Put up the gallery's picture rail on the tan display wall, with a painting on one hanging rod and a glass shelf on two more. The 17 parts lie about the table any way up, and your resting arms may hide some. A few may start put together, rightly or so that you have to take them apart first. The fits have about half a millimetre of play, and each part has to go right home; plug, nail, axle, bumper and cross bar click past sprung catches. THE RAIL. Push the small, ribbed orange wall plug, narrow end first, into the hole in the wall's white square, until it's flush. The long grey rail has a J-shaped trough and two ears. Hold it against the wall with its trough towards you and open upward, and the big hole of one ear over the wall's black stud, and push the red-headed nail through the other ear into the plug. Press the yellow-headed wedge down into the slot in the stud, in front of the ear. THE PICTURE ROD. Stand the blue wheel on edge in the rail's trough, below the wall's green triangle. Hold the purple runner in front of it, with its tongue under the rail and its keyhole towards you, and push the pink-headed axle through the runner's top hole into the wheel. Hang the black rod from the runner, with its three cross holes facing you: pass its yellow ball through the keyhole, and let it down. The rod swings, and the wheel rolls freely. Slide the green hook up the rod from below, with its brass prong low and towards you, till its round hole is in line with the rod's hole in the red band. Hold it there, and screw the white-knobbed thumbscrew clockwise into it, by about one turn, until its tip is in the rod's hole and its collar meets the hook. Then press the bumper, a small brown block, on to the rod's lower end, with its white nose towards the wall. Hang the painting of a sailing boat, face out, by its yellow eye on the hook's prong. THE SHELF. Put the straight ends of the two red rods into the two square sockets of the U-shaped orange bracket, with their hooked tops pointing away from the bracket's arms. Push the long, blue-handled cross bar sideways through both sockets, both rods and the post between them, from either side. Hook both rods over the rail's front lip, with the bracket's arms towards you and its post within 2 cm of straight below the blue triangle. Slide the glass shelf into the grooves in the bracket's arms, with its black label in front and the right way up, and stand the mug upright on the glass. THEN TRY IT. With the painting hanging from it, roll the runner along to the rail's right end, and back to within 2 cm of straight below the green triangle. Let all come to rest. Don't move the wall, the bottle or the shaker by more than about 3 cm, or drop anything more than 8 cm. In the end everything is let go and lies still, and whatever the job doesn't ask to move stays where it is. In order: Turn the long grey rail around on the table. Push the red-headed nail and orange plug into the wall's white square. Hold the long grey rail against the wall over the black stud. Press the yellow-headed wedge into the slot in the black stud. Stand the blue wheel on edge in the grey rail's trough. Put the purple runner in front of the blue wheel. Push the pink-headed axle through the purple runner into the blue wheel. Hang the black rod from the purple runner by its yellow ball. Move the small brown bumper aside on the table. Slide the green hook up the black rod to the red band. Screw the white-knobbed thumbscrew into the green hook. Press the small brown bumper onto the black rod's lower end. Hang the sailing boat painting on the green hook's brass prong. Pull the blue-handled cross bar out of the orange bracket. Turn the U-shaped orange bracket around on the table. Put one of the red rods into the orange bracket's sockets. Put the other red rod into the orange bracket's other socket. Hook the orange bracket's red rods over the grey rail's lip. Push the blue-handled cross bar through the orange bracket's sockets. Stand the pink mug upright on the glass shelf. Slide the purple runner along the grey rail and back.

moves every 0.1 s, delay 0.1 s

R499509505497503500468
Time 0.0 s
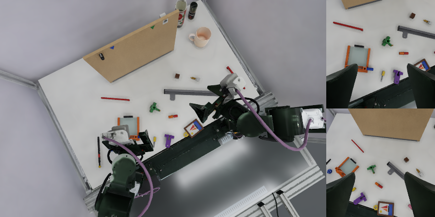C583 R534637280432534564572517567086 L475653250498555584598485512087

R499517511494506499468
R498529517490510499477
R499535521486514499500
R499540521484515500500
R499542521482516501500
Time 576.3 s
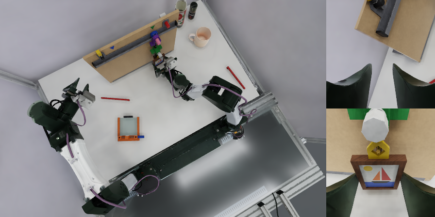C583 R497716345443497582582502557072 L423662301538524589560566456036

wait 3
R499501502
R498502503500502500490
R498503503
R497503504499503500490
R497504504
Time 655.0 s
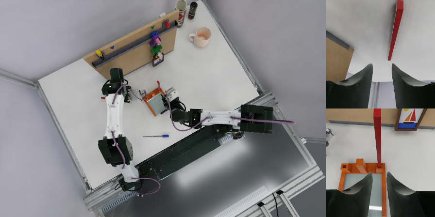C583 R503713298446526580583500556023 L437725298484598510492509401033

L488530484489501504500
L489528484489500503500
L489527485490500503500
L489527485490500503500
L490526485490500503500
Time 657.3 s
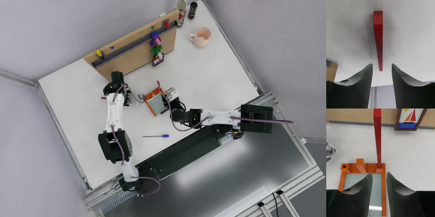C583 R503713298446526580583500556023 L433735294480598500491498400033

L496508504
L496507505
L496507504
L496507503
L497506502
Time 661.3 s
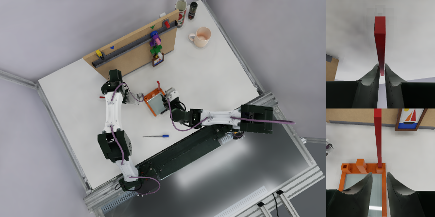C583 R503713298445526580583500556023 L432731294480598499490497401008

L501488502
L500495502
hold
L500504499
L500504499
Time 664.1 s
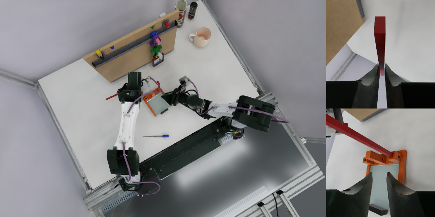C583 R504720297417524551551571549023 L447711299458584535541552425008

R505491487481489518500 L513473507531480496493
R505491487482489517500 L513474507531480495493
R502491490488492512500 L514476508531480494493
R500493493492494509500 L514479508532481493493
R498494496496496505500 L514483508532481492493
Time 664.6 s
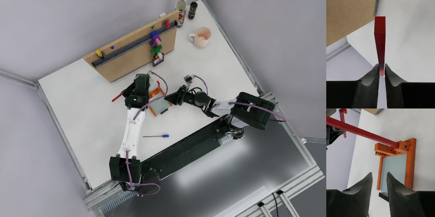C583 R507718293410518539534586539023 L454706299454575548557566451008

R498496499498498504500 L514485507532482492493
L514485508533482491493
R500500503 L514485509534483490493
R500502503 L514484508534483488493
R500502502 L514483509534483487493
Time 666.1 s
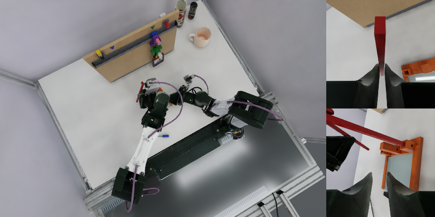C583 R506717293408516537530588538023 L472706296449543574584541534008

L511480501532488481493
L510483501531489481493
L508488501526491484493
L504491502522492487493
L502492503518494490493
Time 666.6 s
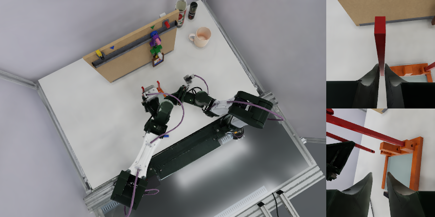C583 R506717293408516537530588538023 L477706294448533579585514550008

L501492504515495492493
L500494504512496494493
L500497503510497496493
L499500502508497497493
L499500502507498498493
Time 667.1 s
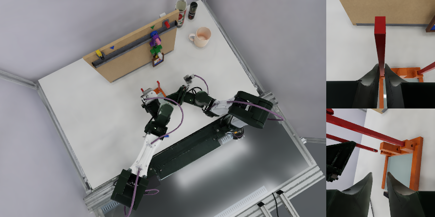C583 R506717293408516537530588538023 L478706295448529580584504553008

L499499502506498499493
L499499503505498499493
L498499502504498499493
L498500502504498499493
L498500502504498499493
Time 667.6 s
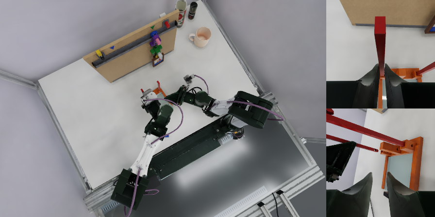C583 R506717293408516537530588538023 L478706295448528581584503554008

L498500502503498500493
hold
hold
hold
hold
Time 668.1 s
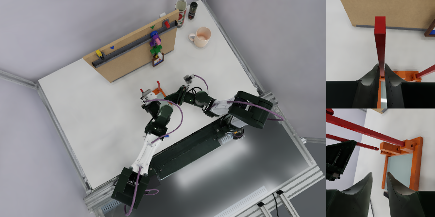C583 R506717293408516537530588538023 L478706295446526580583501555008

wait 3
L501503499
L501505499
L502506499
L502507500
L502504500
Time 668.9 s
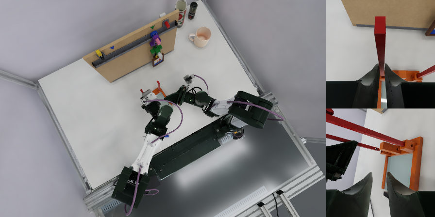C583 R506717293408516537530588538023 L477707295446526580583501556008

L502501501
L502499501
L502499501
L502499501
L502499501
L502499501
hold
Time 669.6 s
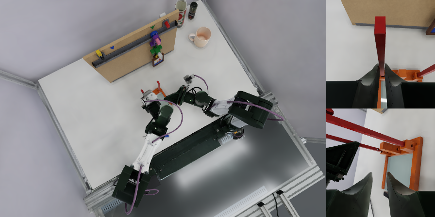C583 R506717293408516537530588538023 L478708295446526580583501555008

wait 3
L500500501
hold
L500501501
hold
L500502500
L500503500
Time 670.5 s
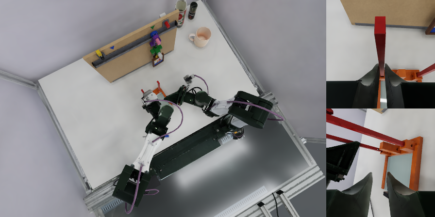C583 R506717293408516537530588538023 L478708295446526580583501555008

L500503500
L499505500
L499506499
L499507499
L499508498
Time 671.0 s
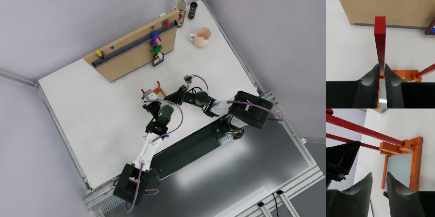C583 R506717293408516537530588538023 L478709296446525580583500556008

L499509498
L499511497
L499511497
L499511497
L500511497497502500493
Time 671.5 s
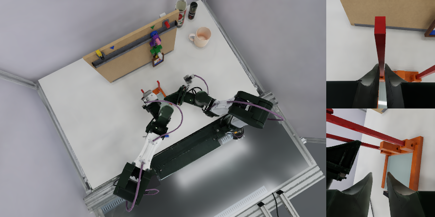C583 R506717293408516537530588538023 L478709296445523580583499556008

L500511497497502500493
L500511497496502500493
L501510497496502500493
L501510497495502501493
L501510497495502501493
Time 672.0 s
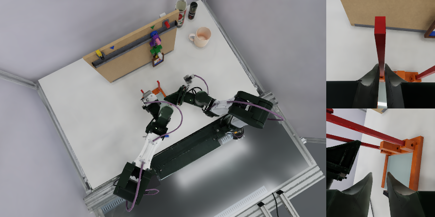C583 R506717293408516537530588538023 L478709296445523581582498557008

L500510497496502501493
L500510497496502501493
L501510497496502501493
L501510497495502501493
L501509497495502501493
L501509497495502501493
L501510497495502501493
L500504498497501501493
L499498500
L499492501499500500493
L499487502500500500493
L499487502
L499484504
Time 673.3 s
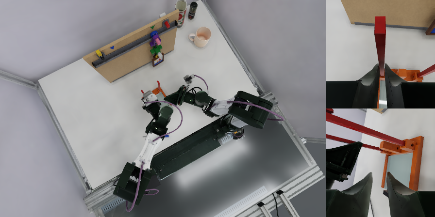C583 R506717293408516537530588538023 L478711295447526580584501555008

L498479506506498499493
L498476507507498498493
L498477507507498498493
L497479506506499498493
L497481506504500498493
L498483505503501499493
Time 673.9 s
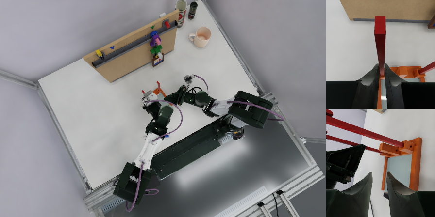C583 R506717293408516537530588538023 L478712295448528580584503554008

L498482505503501499493
L498482505504501499493
L497481505504500499493
L497481504504500499493
L497482504504500499493
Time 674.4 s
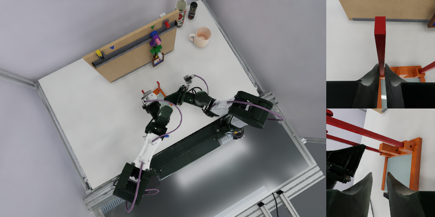C583 R506717293408516537530588538023 L478712295449529581585503553008

L497482504504500499493
L498482504504499500493
L499482504505499500493
L499483505506498500493
L499484505506498499493
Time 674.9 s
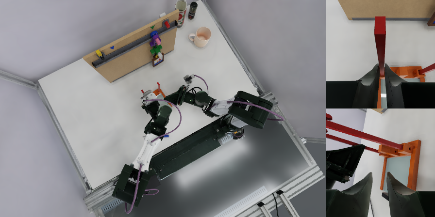C583 R506717293408516537530588538023 L478712294450530581586504551008

L500485505506498499493
L500487505505498499493
L500490505505498499493
L499497503
L498504499
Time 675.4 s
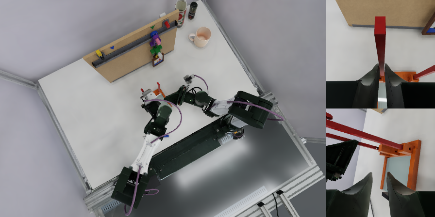C583 R506717293408516537530588538023 L478706296449525582585499553008

L499507498
L499508497497500501493
L499509497497500501493
L500509498497501501493
L500509498497501501493
L500508498497501501493
L500508498497500501493
L500508498497500501493
L500504499498500500493
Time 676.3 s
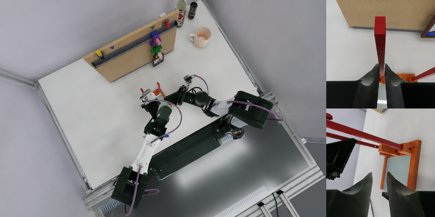C583 R506717293408516537530588538023 L478706297449525582585498553008

L500499500500500500493
L500496501
L501496501
L501496501
L501496501
L501496501
L501496501
L501496501
L500496501
L501496501
L501496501
L501496501
L500496501
L501496501
L501497499
L502498498
L502499496500501500493
L502500494
L501501493
L501502492
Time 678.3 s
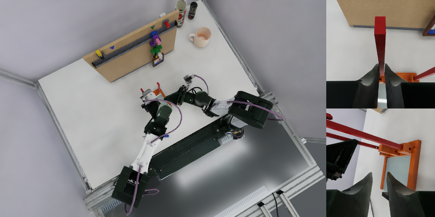C583 R506717293408516537530588538023 L478707296449525582585500553008

L500504493
L501504494
L501503495
L502502495
L502501496
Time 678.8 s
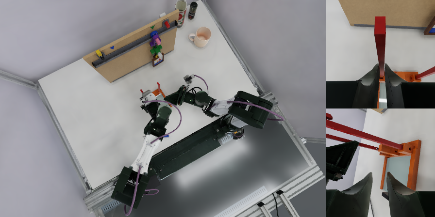C583 R506717293408516537530588538023 L477708295449526582585500553008

L502502496
L502502496
L501501496
L500499497
L500498499
hold
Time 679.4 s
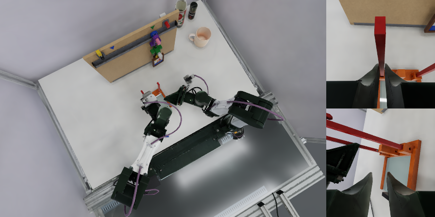C583 R506717293408516537530588538023 L478708294449526582585500553008

hold
hold
hold
L500501499
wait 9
L499501500
L499501500
L499502500
L500502500
L500503501
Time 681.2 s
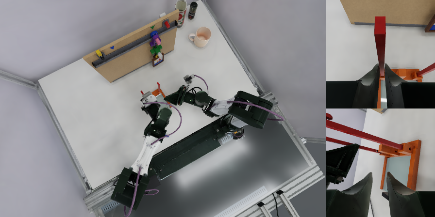C583 R506717293408516537530588538023 L478708294449526582585501553008

L500503501
L500503501
L500504501
L500504501
L500504501
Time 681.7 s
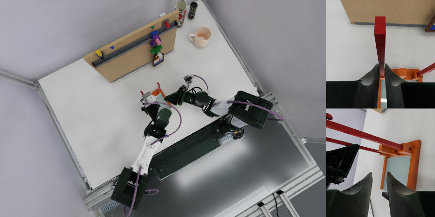C583 R506717293408516537530588538023 L478709293449525582585500553008

L500503502
L500503502
L500503501
L500504501
L500504501
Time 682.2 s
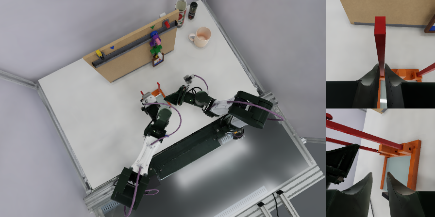C583 R506717293408516537530588538023 L478708294449525582585499553008

L500504501
L500504500
hold
hold
hold
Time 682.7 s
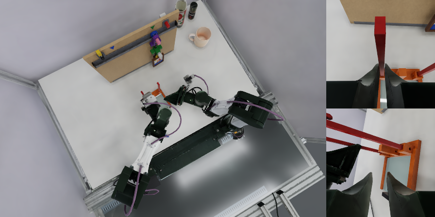C583 R506717293408516537530588538023 L478709294449525582585500553008

L500501500
L500502500
L500504500
L500506500
L500509500
L501510500
L501510500
L501511499
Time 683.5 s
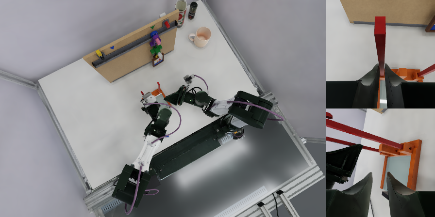C583 R506717293408516537530588538023 L478712294448525582585500553008

L500509499
L501509499
L501510499
L500508499
L500505499
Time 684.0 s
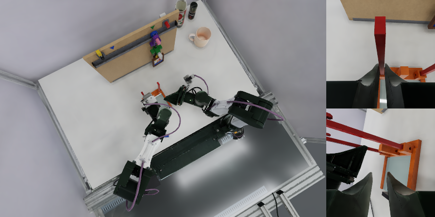C583 R506717293408516537530588538023 L477714294448525582585500553008

L500503500
L501502500
L501502500
L501502500
L501502500
L501502500
hold
R503501499504497497514
R505502498508495495514 L501502499
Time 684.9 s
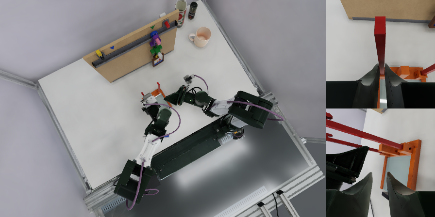C583 R506717293408516537530588538027 L477715294448525582585500553008

R509504496514492491510 L500502499498501501514
R512502495519489490500 L500502500
R514502494523487489500
R516506492524486488500 L500502499499500501491
R518511490524485487500 L500501499499500501504
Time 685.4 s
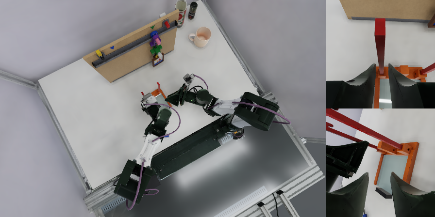C583 R508717293407518531533578553037 L478715294449525582585499553020

R520514489523485486500 L500501499499500501505
R521514489524484487500 L499501499499500501508
R521513489524484488500
R521513488524483489500 L503499494
R521513488524483489500 L506497489
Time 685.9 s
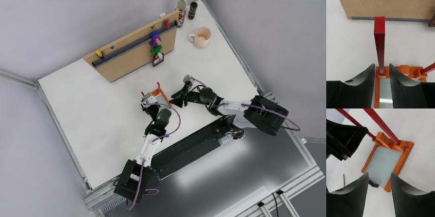C583 R514718291405522521530555578037 L478715294449526582585500553024

R521512488524483490500 L512495486
R521512487524482491500 L516491484
R521512486523482491500 L518487490503497498517
R521512487522482492500 L519485496505496497517
R517511488517486493500 L512484501506495497512
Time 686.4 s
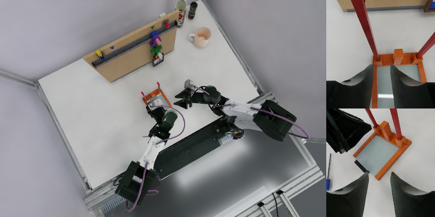C583 R519719289404525512519532593037 L484718289452529583587506549034

R516512488515487494500 L510484509507495497500
R515513488513488495500 L508488512506495497500
R515512489512489496500 L508492513505496497500
R514510490511490496500 L508493512505496497500
R512508491510491497500 L505493511505496497500
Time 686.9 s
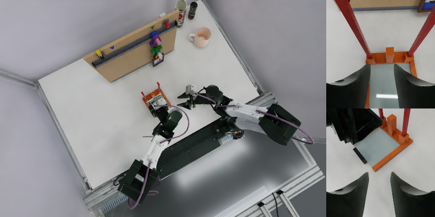C583 R523720287404527504508513599037 L489718291452528583587504549041

R511507490509491497500 L503493512505496498500
R511508491508491497500 L502494513505496498500
R512509490508491497500 L501494513506496498500
R510509491506493497500 L501491512506497497500
R509509492503495498500 L501487511507497497500
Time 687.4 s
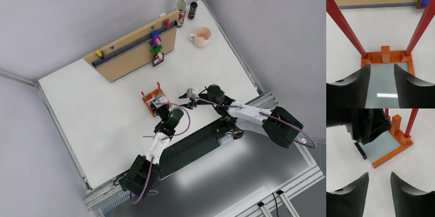C583 R524719287404528500501503600037 L490721292451529582587506549041

R507509492501496498500 L501484510507497497500
R507509493500497498500 L501484510507497497500
R506509494500497498500 L501484510507497497500
R506508494500498498500 L501484510507497497500
R505507495 L500486508506497497500
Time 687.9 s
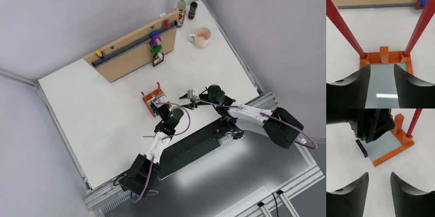C583 R525720286404528498498501600037 L490720293451528583587504550041

R504505496 L498491504504497498500
R502501498 L497496501502498499500
L497499500
L498499500
hold
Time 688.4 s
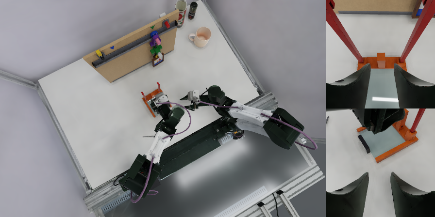C583 R527721284405530497497501600037 L490717295450526583586500552041

hold
hold
hold
L498502501
L497504503
L496507505
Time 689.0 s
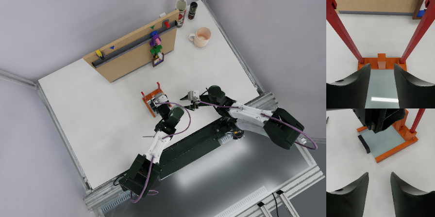C583 R527722284405530497497501600037 L490717295449525582585499552041

L497510506
L498514507
L498516507498502501500
L499515508498503501500
L500514508498503501500
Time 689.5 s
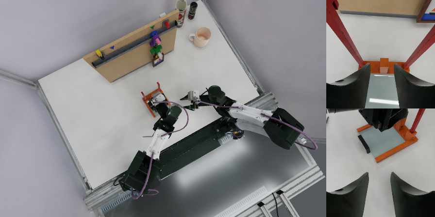C583 R527722284405530497497501600037 L487719298447524581583498555041

L502511506498504501500
L503510506497504501500
L503510507497504501500
L502511507497504501500
L502511508497504501500
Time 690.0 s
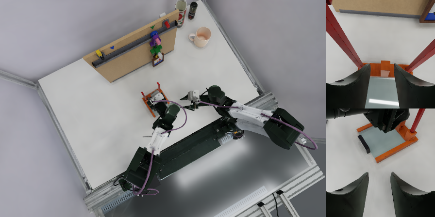C583 R527722284405530497497501600037 L486721299447524581583498556041

L502511507498504501500
L504508507498505501500
L505506505498505501500
L506505504498505501500
L506504503498504501500
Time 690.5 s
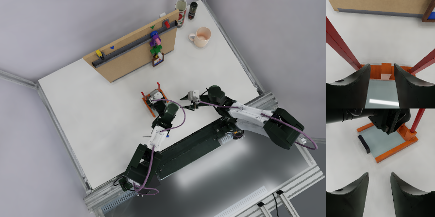C583 R527722284405530497497501600037 L485723300447524581583498555041

L506505503497504501500
L505505502497504501500
L505505502497504501500
L503504501498503501500
L502503500
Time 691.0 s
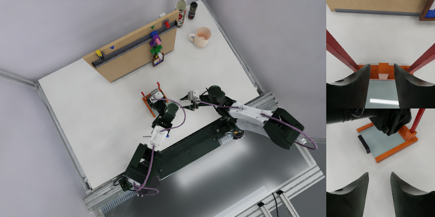C583 R527722284405530497497501600037 L486724301449526582585499553041

hold
hold
hold
hold
L500499500500499500460
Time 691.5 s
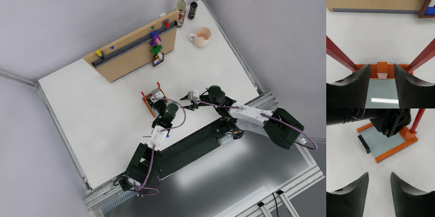C583 R527722284405530497497501600037 L486725301450526583585500552041

L500500499500499500460
L500500499500500500474
L499500499500499500486
L499500499500499500485
L500500499500499500485
L500490499
L501480499
L501470499
